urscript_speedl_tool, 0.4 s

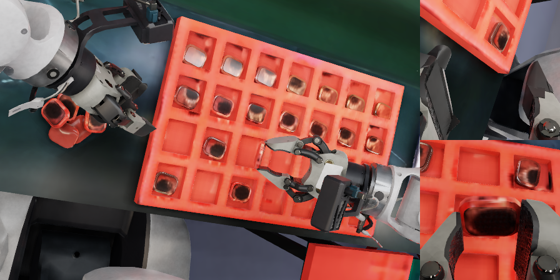R 347 593 -85, -84 47 28, 20 -20 96, 35. L 157 598 -21, 74 53 -42, 18 -75 -64, 45. Camera 709, 40 91 -9, 92 -40 0

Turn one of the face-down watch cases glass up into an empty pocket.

speedl(in_tool([-0.094, -0.066, -0.085, 0.13, -0.84, 0.11]), a=5) # right
rq_move(208) # right
speedl(in_tool([-0.038, -0.030, 0.022, 0.70, -0.79, 0.53]), a=5) # left
rq_move(158) # left
